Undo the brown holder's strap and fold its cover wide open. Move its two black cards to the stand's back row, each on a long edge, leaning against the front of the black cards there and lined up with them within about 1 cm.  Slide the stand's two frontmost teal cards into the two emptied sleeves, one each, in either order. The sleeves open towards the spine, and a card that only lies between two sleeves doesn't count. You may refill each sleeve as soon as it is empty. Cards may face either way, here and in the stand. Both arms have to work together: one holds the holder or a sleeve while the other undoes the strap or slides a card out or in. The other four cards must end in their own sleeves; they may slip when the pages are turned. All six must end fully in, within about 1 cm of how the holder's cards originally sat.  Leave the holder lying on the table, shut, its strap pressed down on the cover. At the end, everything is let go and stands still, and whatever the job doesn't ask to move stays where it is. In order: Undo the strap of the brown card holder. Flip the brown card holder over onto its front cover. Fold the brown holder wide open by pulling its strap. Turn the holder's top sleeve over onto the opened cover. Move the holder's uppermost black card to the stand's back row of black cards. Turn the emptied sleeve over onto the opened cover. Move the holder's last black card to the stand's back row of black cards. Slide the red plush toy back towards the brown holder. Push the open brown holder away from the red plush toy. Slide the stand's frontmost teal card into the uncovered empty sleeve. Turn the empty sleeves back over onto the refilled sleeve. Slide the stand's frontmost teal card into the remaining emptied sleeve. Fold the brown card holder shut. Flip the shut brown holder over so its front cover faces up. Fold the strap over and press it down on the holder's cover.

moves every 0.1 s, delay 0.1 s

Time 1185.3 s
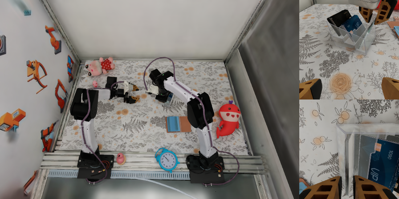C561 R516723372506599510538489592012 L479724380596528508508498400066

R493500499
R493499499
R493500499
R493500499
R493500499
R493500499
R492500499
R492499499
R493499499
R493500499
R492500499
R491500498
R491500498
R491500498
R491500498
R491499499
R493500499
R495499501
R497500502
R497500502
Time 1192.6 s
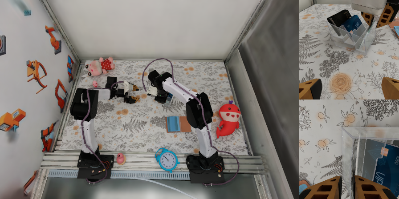C561 R515725371507599509536489593012 L479724380596528508508498400066

R500504499
R500504500
R500504500
R500504499
R500504499
R501504500
R500504500
R500504499
R500504499
R500504500
R500504500
R500504499
R500504499
R500504500498500499504
R500504500
R500504499
R500504500
R501504500
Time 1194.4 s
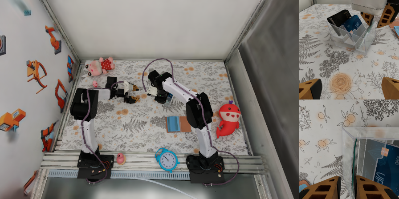C561 R515725371507599509536489593015 L479724380596528508508498400066

R500504500
R500504500499500499506
R501504500499500499506
R501504500
R501504500
R501504500
R501504500
R501504500499500499506
R501504500499500499506
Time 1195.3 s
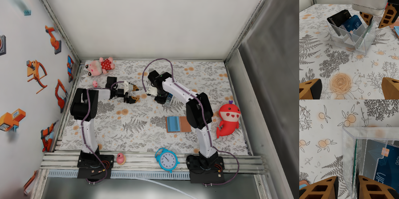C561 R515725370507599509536489593022 L479724380596528508508498400066

R501503500
R501503501
R501503501
R501503500
R501503500499500499506
R501503501499500499506
R501503500
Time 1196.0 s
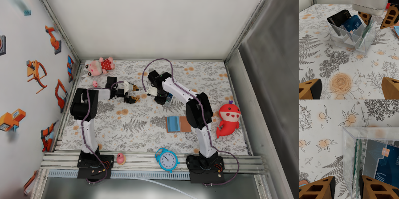C561 R515725370507599509536489593030 L479724380596528508508498400066

R501503500
R501503500
R501503500
R501503500499500499506
R501503500499500499506
R501503500
R501503500
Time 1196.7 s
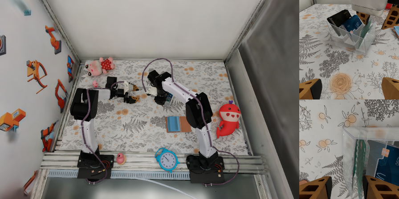C561 R515725371507599509536489593035 L479724380596528508508498400066

R501503500
R501503500
R501503500
R501503500
R501503499
R501503499
R501503499
R501503499
R501503499
R501503499
R501503499
R501503499
R501503499
R501503499
R501503499
R500502500500500500507
R500501500500500500507
R500501500500500500510
R500501500500500500507
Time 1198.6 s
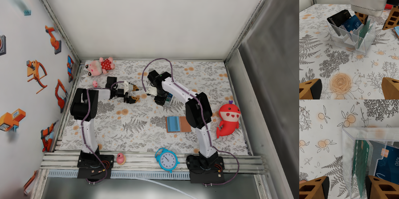C561 R515725371507599509536489593044 L479724380596528508508498400066

hold
hold
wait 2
R499501500500500500507
R499501500500500500507
R500500500
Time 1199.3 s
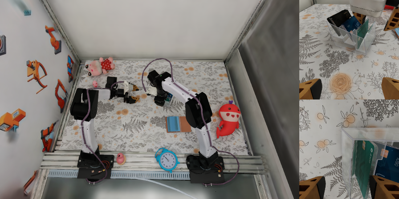C561 R515725371508599509536489593054 L479724380596528508508498400066

hold
R499491500
R498485502503500503500
R498485502503500503507
R497485502503500503507
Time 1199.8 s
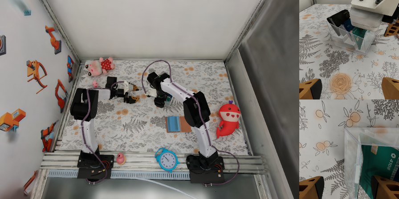C561 R515729370510599506535491593057 L479724380596528508508498400066

R498485502503500503500
R498484503504500503500
R498484503504500503500
R498485503504500503500
R498484503504500503508
R498484503504500503508
R498484503504500503500
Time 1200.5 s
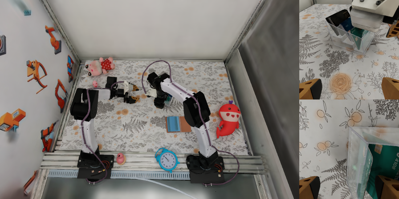C561 R515729370510599505535492593067 L479724380596528508508498400066

R498484503504500503500
R498483504504500503500
R498483503504500503500
R498484503504500503507
R498484503504500503507
R498484504504500503500
R498484504504500503500
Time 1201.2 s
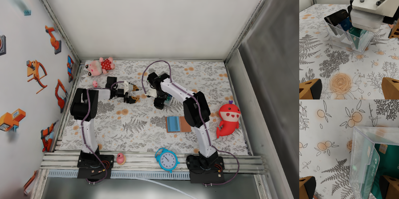C561 R515730370510599505535492593073 L479724380596528508508498400066

R498483504504500503500
R498483504504500503500
R498484504504500503500
R498484504504500503500
R498483504504500503500
R498483504504500503500
R498484504504500503500
R498483504504500503500
R498483504504500503500
R498483504504500503500
R498483504504500503500
R498484504504500503500
R498484504504500503500
R498484504504500503500
R498484504504500503500
R498487502503500502500
R498490501
R498488501503500502500
R497485501503500502500
R497480501504500503500
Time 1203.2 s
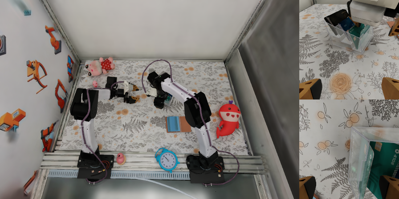C561 R515727370508599507535490593073 L479724380596528508508498400066

R497477501505500504500
R497475501505500504500
R497475501505500504500
R498483500503500503500
R498489499
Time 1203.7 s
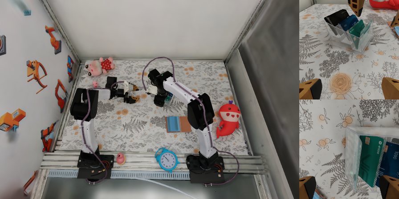C561 R514720371505599513536487592073 L479724380596528508508498400066

R498493499
R498494499
R498494499
R498494499
R499494499
R499494499
R499494499
R499495499
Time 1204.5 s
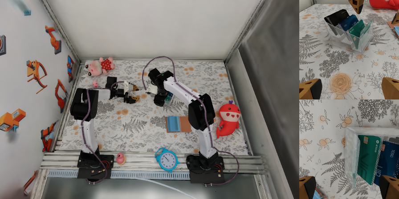C561 R514719371504599513536486592073 L479724380596528508508498400066

R499496499
R499496499
R499496499
R499496499
R499497499
R499498500
R499499500
R500499500
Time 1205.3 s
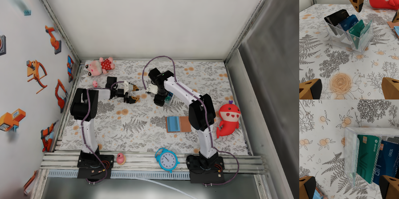C561 R514719371503599513536486592073 L479724380596528507508498400066

hold
R499498498505505502500
R498496497510510505500
R497496496514514507506
R495496500517517509506
R494498507519519509505
R496500510520521509500
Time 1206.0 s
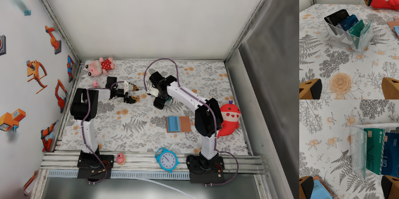C561 R513716365498597524548480586079 L479724380596528507508498400066

R496499511521522509500
R497497512521522510500
R496495512522522510506
R497494513522523510506
R497494512522523510506
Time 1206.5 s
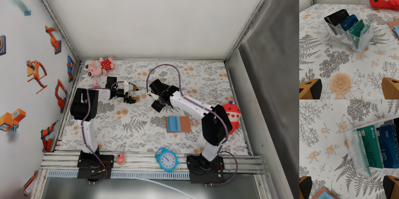C561 R512715363496590542566471569085 L479724380596528508508498400066

R498493512523523511500
R499492512523524511500
R500491512523524511500
R499490512523524511506
R501490511523524511506
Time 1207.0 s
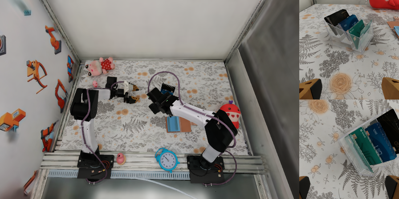C561 R511714362498580560582466547090 L479724380596528507508498400066

R502492511524525512500
R504495512525526512500
R505496512526526513500
R505497512526526513500
R506499512525526513500
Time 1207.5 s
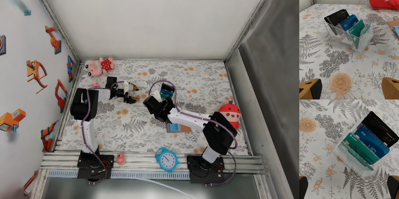C561 R510713362506565576593469519092 L479724380596528508508498400066

R506502511525527512500
R507508509524527511500
R509512506523526510500
R510511505523526510500
R511509504524526510500
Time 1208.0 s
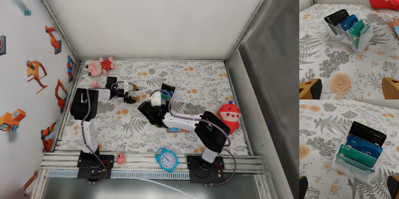C561 R510712363518547586598482489092 L479724380596528508508498400066

R511509504524526510500
R508506504525526510500
R508504507521520507500
R511507509515514503500
R515512509510509499500
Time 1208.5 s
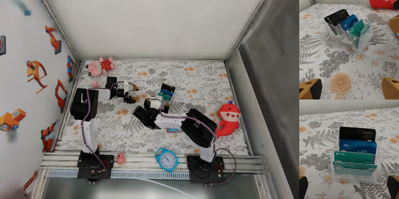C561 R510715364533534588594498466092 L479724380596528507508498400066

R514515510508507497500
R514518509506506495500
R516519510504506494500
R517519510504506493500
R516517508504506493500
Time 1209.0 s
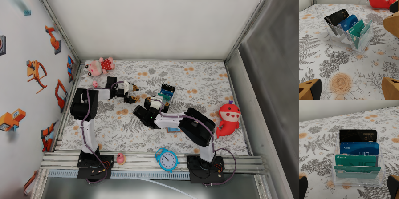C561 R510716366532531589594503465092 L479724380596528507508498400066

R516519507503505493500
R516519507503505493500
R516518506502505493500
R515517505502505493500
R514516503502505493500
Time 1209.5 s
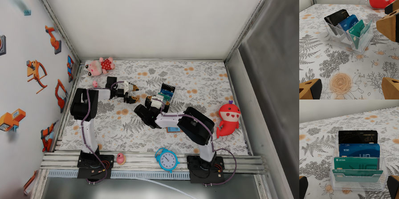C561 R511717368533530589593504464092 L479724380596528507508498400066

R514516502502505493500
R514517502501505493500
R515517502501505493500
R515517502501505493500
R515517502501505493500
R515517502501505493500
R515517502501505493500
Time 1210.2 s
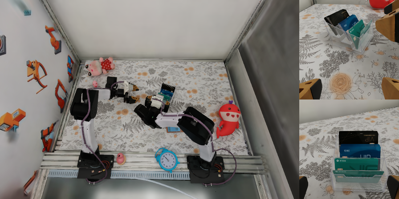C561 R511718368533530589593504464092 L479724380596528507508498400066

R513514501501504493500
R509506500502503495500
R503498500503502498500
R501496501503502499500
R501497500
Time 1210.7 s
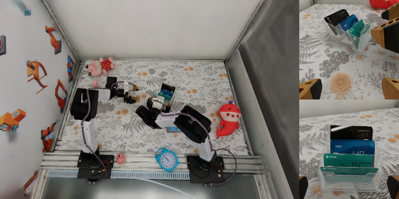C561 R514722369537528588592498461092 L479724380596528507508498400066

hold
hold
hold
hold
hold
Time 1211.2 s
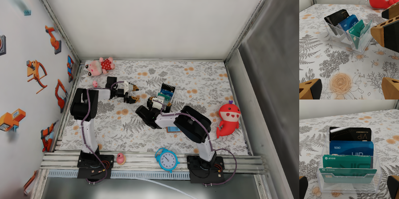C561 R515721368538527588592498461092 L479724380596528507508498400066

hold
hold
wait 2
R499500503
R500501505
R501502507
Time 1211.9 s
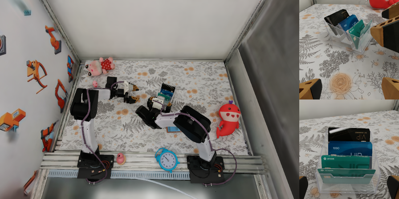C561 R515722369539526588592497460092 L479724380596528507508498400066

R502502509
R502502509
R502503507
R501503506
R501503505
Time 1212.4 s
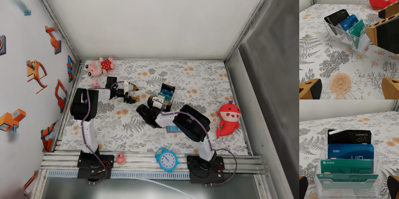C561 R516722371540525588591498460092 L479724380596528507508498400066

R502504505
R502505505
R502506504
R501506503
R501506502498498501500
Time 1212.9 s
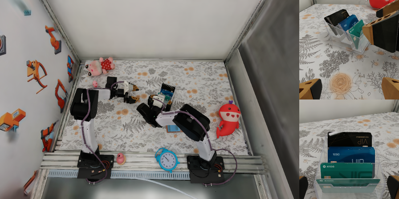C561 R516721372540525588591498459092 L479724380596528507508498400066

R501506501497498501500
R501506501497498501500
R501506501497498501500
R501506500497498501500
R501506500497498501500
R501506500497498501500
R501506500497498501500
R501506500497498501500
R501506500497498501500
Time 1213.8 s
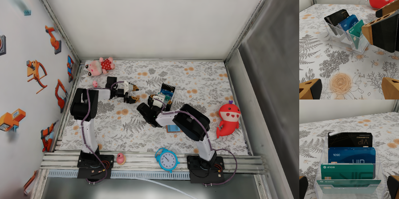C561 R516722372540525588591498459092 L479724380596528507508498400066

R501504500
hold
hold
hold
hold
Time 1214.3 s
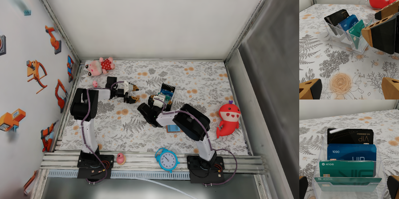C561 R516723373539527588592498460092 L479724380596528507508498400066

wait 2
R499498500
R499497500
R500498502
R500499502
R501499503
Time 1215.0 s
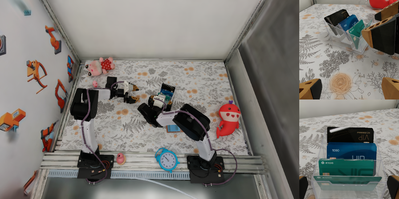C561 R517724373538528588592498461092 L479724380596528507508498400066

R500499504
R500500504
R500500504
R500501504
R500502503
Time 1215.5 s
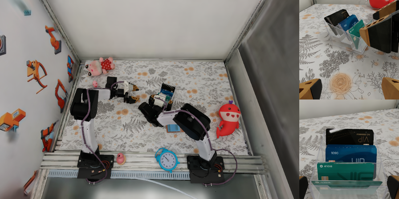C561 R517723374539528588592498460092 L479724380596528507508498400066

R499503503
R499503503
R499504503
R500505503
R500505502
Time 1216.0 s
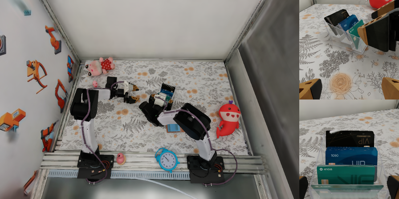C561 R518723375538527588592499460092 L479724380596528507508498400066

R499505502
R499506501
R499506501
R499506500
R499506500
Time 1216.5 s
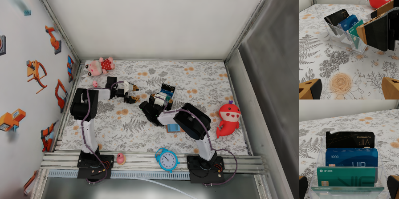C561 R518723375538527588592499460092 L479724380596528507508498400066

R499506500
R499506500
R499506500
R499505500
R499503500
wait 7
R499500500500500500495
R500500500500500500495
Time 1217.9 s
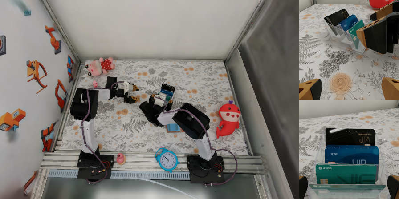C561 R518724375538527588592498461091 L479724380596528507508498400066

hold
hold
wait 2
R500500500501500500495
R499499500501500500495
R500500500500500500494
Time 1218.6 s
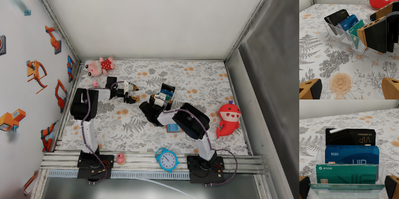C561 R517724375538527588592499461085 L479724380596528507508498400066

hold
hold
hold
R500500500500501499506
hold
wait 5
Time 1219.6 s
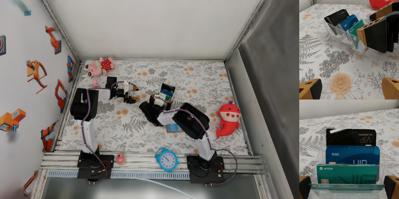C561 R517724375538527588592498461085 L479724380596528507508498400066

hold
hold
hold
hold
hold
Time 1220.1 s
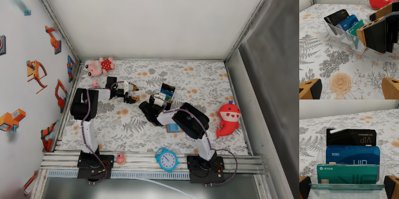C561 R517724376539527588592498460084 L479724380596528507508498400066

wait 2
R501498500
R502497500
R501496500
R501494500
R501491500
R501487501
R502484501
R502480501
R502476501
R502472501
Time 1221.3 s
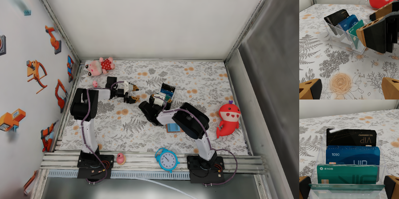C561 R517724375539528588592496460084 L479724380596528507508498400066

R501468502
R500464503503500503500
R499461504504500504500
R499461504504500505500
R500462503503500504500
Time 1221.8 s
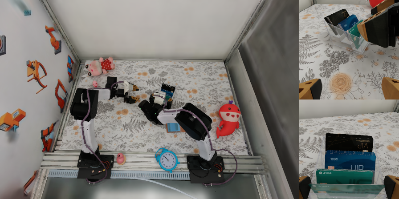C561 R518720375540528587592494460084 L479724380596528507508498400066

R500462503503500504500
R501467503503500504500
R501472503503499504500
R501477503503499504500
R501478503503500504500
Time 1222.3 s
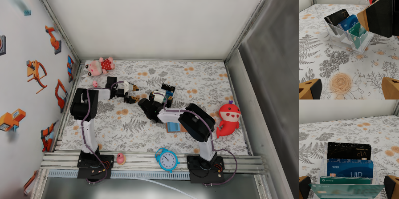C561 R517716375540528587592493460084 L479724380596528507508498400066

R501478503504500505500
R501478503504500505500
R500478503504500505500
R500478503504500505500
R500478503504500505500
R500478503504500505500
R500478503504500505500
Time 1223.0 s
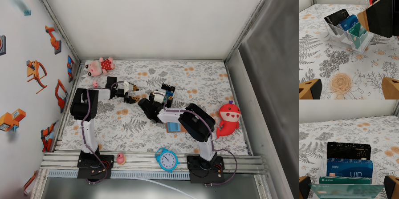C561 R518715375540528587592493460084 L479724380596528507508498400066

R500480503503500505500
R500486502503500503500
R500494502
hold
hold
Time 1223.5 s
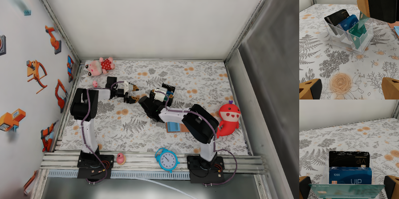C561 R518710376539527588592497460084 L479724380596528507508498400066

hold
R505501496497503507500 L499499495500501501500
R511502491492507513500 L499498491
R516503486489511517500 L498497486500502503500
R519505482486512520500 L498495483500502504500
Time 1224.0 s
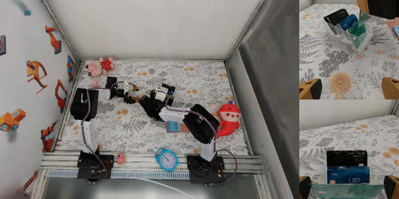C561 R519709375541533585589503455084 L479725379596528507508497400066

R523511477483513520500 L497492482501502504500
R525516474481513519500 L497492482501502505500
R524516473481513519500 L497493482501501505500
R523515472481513520500 L497495481500501506500
R522513472481514520500 L496496480500501506500
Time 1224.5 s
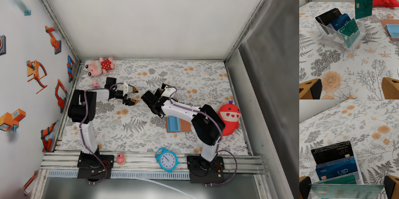C561 R527710370543555572578517440084 L477722374595532505506498400066

R520512472481514521500 L497495481500502506500
R519511472481514521500 L497496480500502506500
R518511471481513521500 L498496479500502506500
R518511471481513520500 L498496478500502506500
R517511470480513520500 L498496478500502506500
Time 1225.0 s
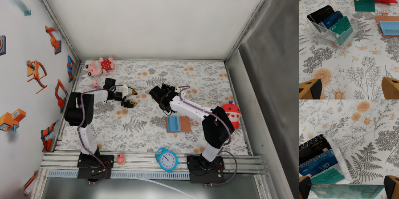C561 R535711364536575555561526425084 L476721369593536504505498400066

R516513469479513520500 L498496479500502506500
R516514467479513520500 L498497479499502506500
R515514466479512520500 L498497479499502506500
R515515464479512520500 L498497478499503506500
R515516463477512520500 L497497478499503506500
